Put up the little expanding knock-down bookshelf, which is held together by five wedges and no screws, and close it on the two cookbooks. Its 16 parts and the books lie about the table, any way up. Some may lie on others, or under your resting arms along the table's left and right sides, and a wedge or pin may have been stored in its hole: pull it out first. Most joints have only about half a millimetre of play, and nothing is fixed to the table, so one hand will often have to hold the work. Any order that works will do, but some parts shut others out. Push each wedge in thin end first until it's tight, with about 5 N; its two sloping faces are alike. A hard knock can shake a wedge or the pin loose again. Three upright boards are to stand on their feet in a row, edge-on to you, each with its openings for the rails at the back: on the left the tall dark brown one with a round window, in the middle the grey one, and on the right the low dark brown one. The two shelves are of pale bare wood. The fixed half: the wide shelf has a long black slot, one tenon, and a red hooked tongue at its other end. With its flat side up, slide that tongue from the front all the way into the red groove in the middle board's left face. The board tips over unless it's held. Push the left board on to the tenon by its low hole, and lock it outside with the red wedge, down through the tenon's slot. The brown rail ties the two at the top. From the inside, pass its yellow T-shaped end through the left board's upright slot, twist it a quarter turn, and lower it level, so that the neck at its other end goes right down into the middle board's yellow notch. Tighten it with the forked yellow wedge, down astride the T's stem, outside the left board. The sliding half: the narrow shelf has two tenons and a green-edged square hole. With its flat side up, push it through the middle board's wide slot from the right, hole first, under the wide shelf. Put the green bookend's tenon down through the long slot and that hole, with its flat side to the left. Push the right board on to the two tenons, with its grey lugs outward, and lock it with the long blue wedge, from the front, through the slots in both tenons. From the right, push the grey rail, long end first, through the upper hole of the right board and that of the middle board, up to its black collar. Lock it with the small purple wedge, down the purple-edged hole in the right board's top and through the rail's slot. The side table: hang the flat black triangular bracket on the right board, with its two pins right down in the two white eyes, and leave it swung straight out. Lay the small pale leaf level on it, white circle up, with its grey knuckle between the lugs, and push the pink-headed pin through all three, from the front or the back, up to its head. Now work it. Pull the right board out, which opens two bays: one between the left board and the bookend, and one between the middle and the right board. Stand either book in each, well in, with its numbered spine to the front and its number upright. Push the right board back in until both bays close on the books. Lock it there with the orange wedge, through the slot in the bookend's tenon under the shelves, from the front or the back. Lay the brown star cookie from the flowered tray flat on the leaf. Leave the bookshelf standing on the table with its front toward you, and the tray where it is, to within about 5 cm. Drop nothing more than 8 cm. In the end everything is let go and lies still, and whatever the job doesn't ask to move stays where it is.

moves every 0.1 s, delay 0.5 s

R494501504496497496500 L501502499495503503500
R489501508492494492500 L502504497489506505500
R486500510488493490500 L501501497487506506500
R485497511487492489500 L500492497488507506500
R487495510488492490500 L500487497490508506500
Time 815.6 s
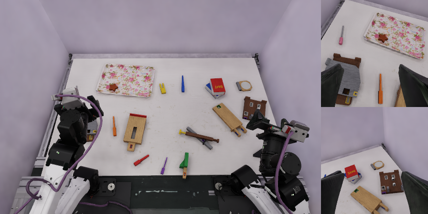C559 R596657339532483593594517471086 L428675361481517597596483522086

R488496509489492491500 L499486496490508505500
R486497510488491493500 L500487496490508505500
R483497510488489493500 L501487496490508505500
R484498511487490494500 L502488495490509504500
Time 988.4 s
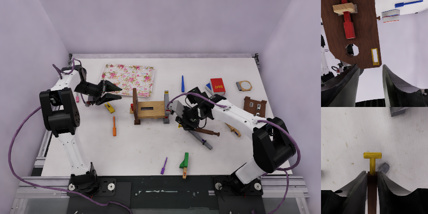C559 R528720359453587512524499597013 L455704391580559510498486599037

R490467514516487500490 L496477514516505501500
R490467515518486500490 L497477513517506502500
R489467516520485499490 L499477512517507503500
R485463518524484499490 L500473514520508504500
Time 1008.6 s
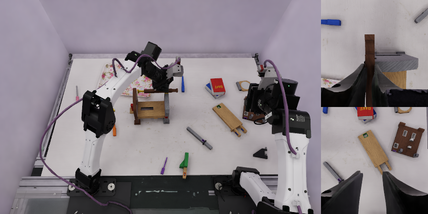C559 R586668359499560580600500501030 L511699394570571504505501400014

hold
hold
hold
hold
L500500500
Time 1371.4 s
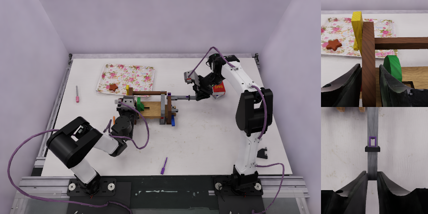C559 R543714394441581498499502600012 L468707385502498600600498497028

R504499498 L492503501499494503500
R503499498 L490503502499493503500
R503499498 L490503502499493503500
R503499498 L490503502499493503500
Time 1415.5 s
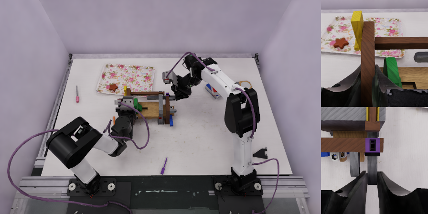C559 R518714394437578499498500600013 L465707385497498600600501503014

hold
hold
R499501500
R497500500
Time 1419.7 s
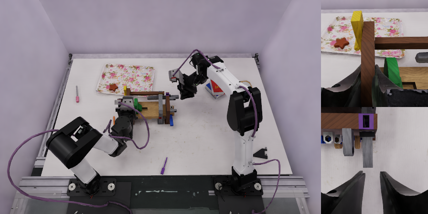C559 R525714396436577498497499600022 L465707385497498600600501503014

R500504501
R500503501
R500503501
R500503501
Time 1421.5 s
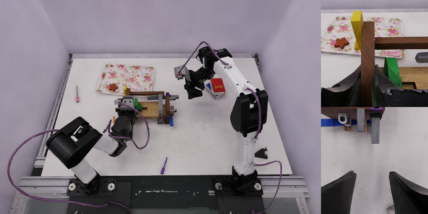C559 R532703394442581499493496600049 L465707385497498600600501503014

R493482468507487489500
R493481467507488490500
R491485459506486489500
R493489455504487488500
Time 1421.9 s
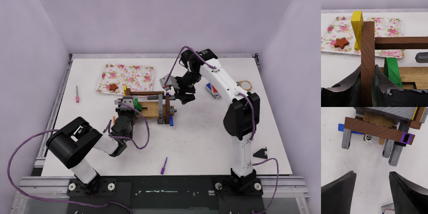C559 R522702383456589491471496596049 L465707385497498600600501503014

R496492456504488487500
R498492455504489487500
R500492455504490488500
R502492454504491488500
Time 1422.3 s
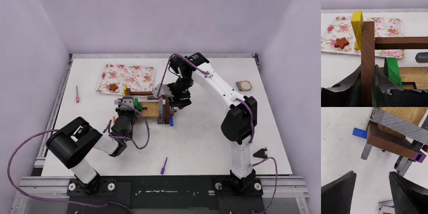C559 R517699372467594490458495590049 L465707385497498600600501503014

R503492453506493488500
R504494453507494488500
R505495454507495489500
R503496456509495490500
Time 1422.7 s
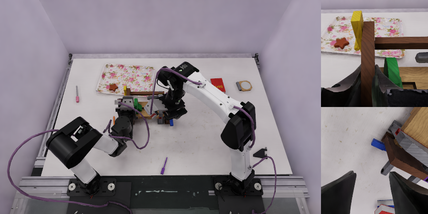C559 R514699361478597488445498584049 L465707385497498600600501503014

R502498458510496491500
R501500460512496492500
R496506463514494495500
R491510468516492498500
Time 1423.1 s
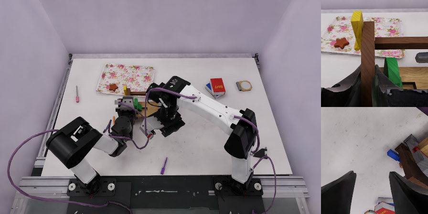C559 R512699345490599490435501576049 L465707385497498600600501503014

R488512473516492500500
R485512481515492502500
R484513487513492503500
R484514491512491504500
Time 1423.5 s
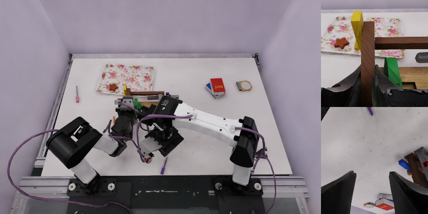C559 R511701330501600496428503569049 L465707385497498600600501503014

R484515493511491504500
R485521490510488502500
R487524489508487500500
R489525489507486499500
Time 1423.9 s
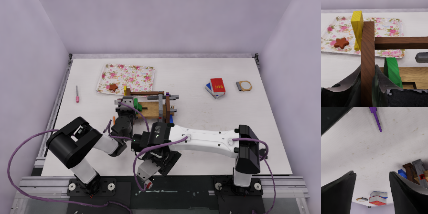C559 R508708318504600507419499558049 L465707385497498600600501503014

R490522493506488498500
R491520496505490498500
R493518498505491498500
R495516498504492498500
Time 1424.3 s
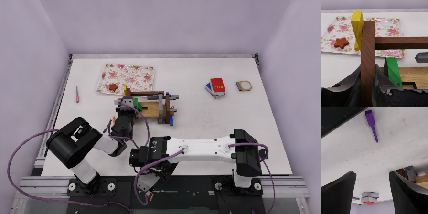C559 R506713314503599514414495551049 L465707385497498600600501503014

R496514498504492497500
R496512498504493498500
R496511499504494498500
R498511499504494497500
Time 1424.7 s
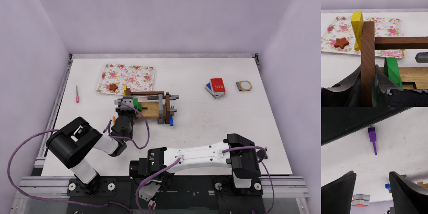C559 R504720311503599516409496541049 L465707385497498600600501503014

R498511499504494497500
R498509500504495497500
R499507500504496498500
R499504501504497499500
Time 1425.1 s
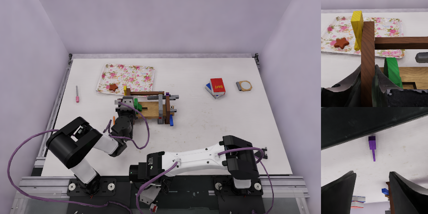C559 R504723310503598517407497537049 L465707385497498600600501503014

R499503502503497499500
R499502502503497499500
R499501502503498499500
R499501502503498499500
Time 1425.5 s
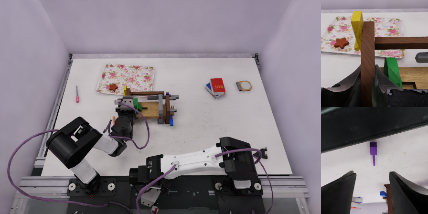C559 R504726309504598518406498534049 L465707385497498600600501503014

hold
hold
hold
hold
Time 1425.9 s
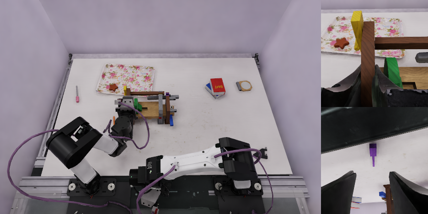C559 R504726309504598519406498533049 L465707385497498600600501503014

hold
hold
R497509501499500501478
R495517502499500503478
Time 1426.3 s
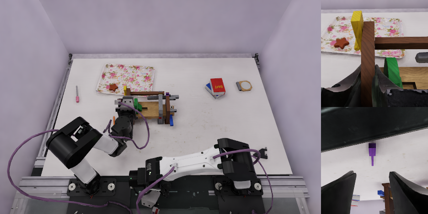C559 R504726309505598521405498531049 L465707385497498600600501503014

R493522502499499503484
R497522502
R497517502500500502500
R499513502500500501500
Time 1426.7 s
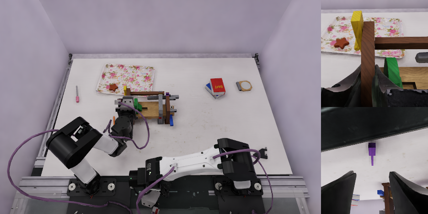C559 R503726309504598521405498531046 L465707385497498600600501503014

R500510502
R501510503
R502510503500501499500
R502510503
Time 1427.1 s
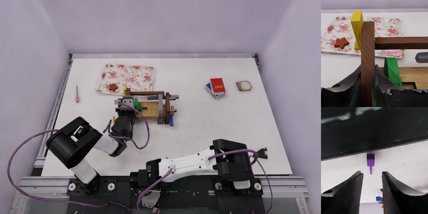C559 R503732309503598521405497530028 L465707385497498600600501503014

R502509503
R502506503
R502503503
R501501503
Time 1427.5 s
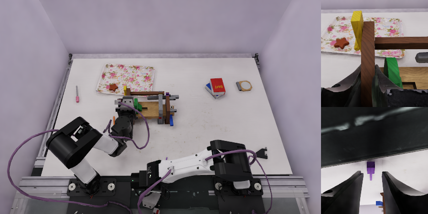C559 R503735309503598521404497529028 L465707385497498600600501503014

R501501503
R502501503
R502501503
R502501503
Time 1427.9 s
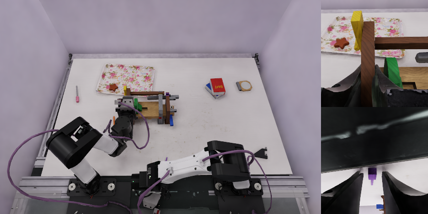C559 R504738309504598521404498529028 L465707385497498600600501503014

R501500503
R500500502
hold
hold
hold
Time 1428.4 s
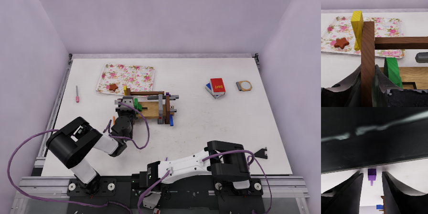C559 R504738310504598521404497529028 L465707385497498600600501503014

R500500500500500500472
R500500500500500500472
R500500500500500500483
R500500500500500500490
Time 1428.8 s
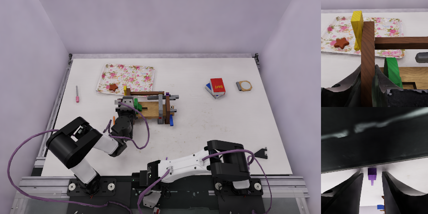C559 R504738310504598521405497530028 L465707385497498600600501503014

R500500500500500500490
R500500500500500500490
hold
hold
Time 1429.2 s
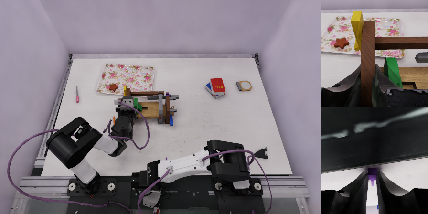C559 R504738310504598521405497530011 L465707385497498600600501503014

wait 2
L500500500500499501514
L499500500500499500509
L499500495500499500508
L499503490
L499506484
L499509478497500502500
L499514468496501503500
L499517462495501504500
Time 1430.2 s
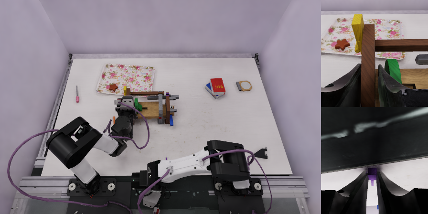C559 R504738310504598521405497530011 L465706385496497600600500504023

R503486502500500498490 L497517470495500504500
R507472504501501496490 L495516482496499504500
R503458507501502498490 L495516491495499504500
R496446509501502502490 L496518493495500505500
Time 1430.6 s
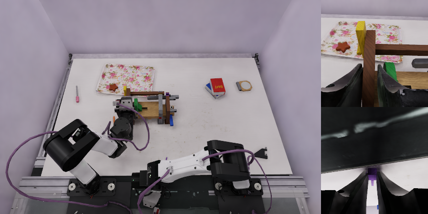C559 R504738310504598521405497530011 L465703383495494600600498505023

R492444509501502505490 L496520493494501506500
R492440508498503507490 L496520494494501506500
R493440507495504509490 L497518494495501505500
R493439506493505510490 L499514496496501504500
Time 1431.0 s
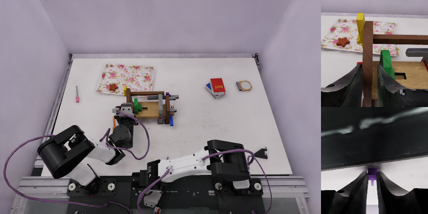C559 R505737311507597522405500531011 L466702376496493600600496504023

R493444506491506511490 L501510498497501503500
R493449503490506511490 L501507500
R494455502489506511490 L501504500
R494457502488506511490
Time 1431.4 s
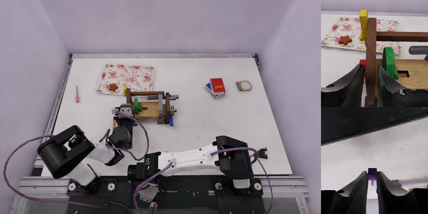C559 R501723314504598522406496534011 L464704375495495600600499505023

R491454506487508514490
R488449511486511517490
R489456508488510516490
R489458511488511517490
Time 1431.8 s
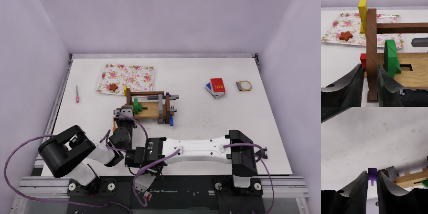C559 R498710319496599516410489542011 L464707374496498600600502504023

R488461512487512517490
R489465508489511515490
R486464515489513517490
R485470516487513516490
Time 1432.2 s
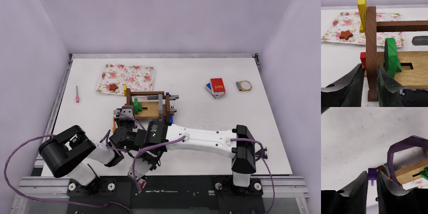C559 R495702324487599509415484551011 L464707374496498600600502504023

R486476513488511514490
R484476520488512516490
R483476521488512517490
R481476518489510517490
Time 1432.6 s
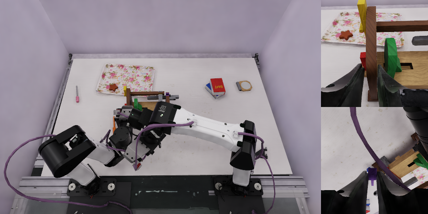C559 R493692331476597505424478561011 L465707374496498600600502504023

R481474524490511518490 L504497500501501497500
R480475526490510520490 L508495499501502494500
R478475526490509520490 L510494499501503493500
R479474532491509522490 L512492499502503492500
